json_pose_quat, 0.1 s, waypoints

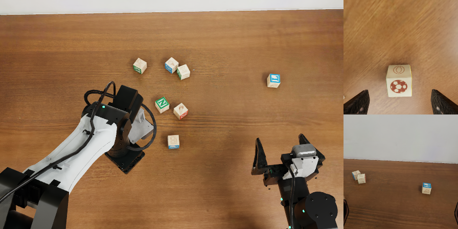R 244 -228 184, 99 7 -9, 7 -100 2, 100. L 254 142 59, 0 0 -100, -68 -73 0, 66. Camera 18 45 888, 39 -4 -92, -3 -100 3
{"right": {"position": [0.244, -0.228, 0.184], "rotation": [0.018, -0.736, -0.032, -0.676], "gripper": 0.100}, "left": {"position": [0.254, 0.142, 0.059], "rotation": [0.001, 0.931, -0.365, -0.001], "gripper": 0.066}}

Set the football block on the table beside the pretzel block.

{"left": {"position": [0.251, 0.145, 0.022], "rotation": [-0.001, 0.936, -0.352, -0.012]}}
